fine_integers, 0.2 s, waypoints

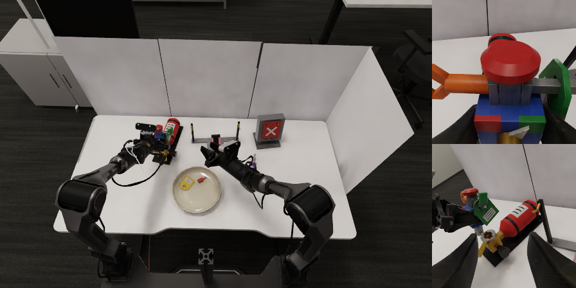R 364 9 227, 67 72 -17, 63 -68 -37, 42. L 437 221 157, 75 -15 -64, -16 -99 6, 48. Camera -153 -35 1028, 55 2 -83, 5 -100 1
36417,893,22720,-19245,-4221,-13651,4184,43704,22053,15667,27430,-1789,12649,4799

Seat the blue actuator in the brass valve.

38938,-4360,21703,-19781,-3903,-14879,5711,43924,22691,14153,25992,-2025,15926,3720
